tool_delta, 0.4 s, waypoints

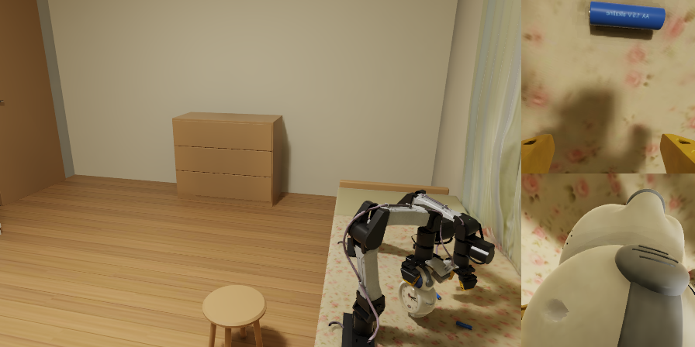R 555 737 1133, 3 100 3, -86 4 -51, 88. L 757 834 1254, 4 100 5, -22 -4 97, 69. Camera 900, 0 30 95, 100 0 0

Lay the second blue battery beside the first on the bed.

R500500500500500500489 L572516517502506512501
